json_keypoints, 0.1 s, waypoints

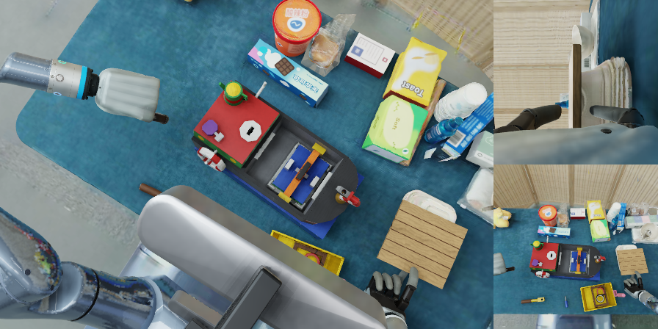R 372 -330 72, 98 -18 -1, -1 -1 -100, 34, tips -15 100 120, -28 130 135, -31 81 85, -49 78 81, -63 79 64. L 303 325 241, -16 -6 -98, 33 -94 0, 36, tips 16 96 122, 36 128 136, 29 80 71, 47 78 67, 63 84 55. Camera 216 14 1083, 14 10 -99, 58 -82 0
{"right": {"points": [254.2, -308.4, 73.0, 372.6, -329.8, 98.7, 371.9, -330.1, 44.6], "thumb": [-15.4, 99.5, 119.8], "index": [-28.1, 130.2, 135.4], "middle": [-31.0, 81.3, 84.9], "ring": [-49.3, 78.1, 81.0], "little": [-63.0, 79.4, 64.2]}, "left": {"points": [322.6, 332.6, 359.5, 312.3, 299.1, 241.4, 293.9, 351.5, 241.2], "thumb": [16.2, 96.3, 121.8], "index": [35.8, 127.8, 135.5], "middle": [29.4, 80.2, 71.4], "ring": [47.4, 78.3, 66.7], "little": [62.7, 83.8, 54.8]}}

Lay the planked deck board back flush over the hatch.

{"right": {"points": [259.1, -308.4, 72.7, 377.3, -329.8, 81.2, 377.0, -330.0, 61.2], "thumb": [-12.0, 104.6, 109.0], "index": [-27.2, 118.6, 131.6], "ring": [-49.3, 78.2, 81.1]}, "left": {"points": [322.4, 331.6, 359.7, 313.4, 295.6, 241.4, 292.5, 354.2, 241.5], "thumb": [15.8, 97.1, 120.7], "index": [35.8, 127.0, 135.3]}}
